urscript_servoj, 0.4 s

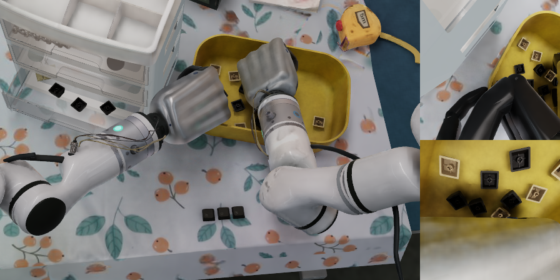R joints 57 -103 6 -77 -19 69 -79, 464 -222 9, 7 -22 -97, 95 31 0, 29, tips -11 97 114, -27 123 138, -27 80 81, -39 88 64, -56 85 55. L joints -70 -115 -8 -61 70 47 64, 426 -86 48, 38 -7 -92, 29 -94 19, 3, tips 1 100 106, 23 108 136, 24 80 83, 37 88 66, 53 88 56. Camera 2 9 866, 41 -13 -90, -7 -99 11
servoj([0.9880, -1.7981, 0.1094, -1.3418, -0.3396, 1.2074, -1.3803]) # right
rq_move(184) # right
set_thumb([-0.011, 0.097, 0.114]) # right
set_index([-0.027, 0.123, 0.138]) # right
set_middle([-0.027, 0.080, 0.081]) # right
set_ring([-0.039, 0.088, 0.064]) # right
set_little([-0.056, 0.085, 0.055]) # right
servoj([-1.2189, -2.0105, -0.1459, -1.0626, 1.2188, 0.8280, 1.1185]) # left
rq_move(249) # left
set_thumb([0.001, 0.100, 0.106]) # left
set_index([0.023, 0.108, 0.136]) # left
set_middle([0.024, 0.080, 0.083]) # left
set_ring([0.037, 0.088, 0.066]) # left
set_little([0.053, 0.088, 0.056]) # left

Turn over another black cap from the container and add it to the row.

servoj([0.9915, -1.8090, 0.1064, -1.3259, -0.3405, 1.2124, -1.3852]) # right
rq_move(206) # right
set_index([-0.027, 0.120, 0.138]) # right
rq_move(255) # left
set_thumb([0.002, 0.100, 0.106]) # left
set_index([0.023, 0.107, 0.136]) # left
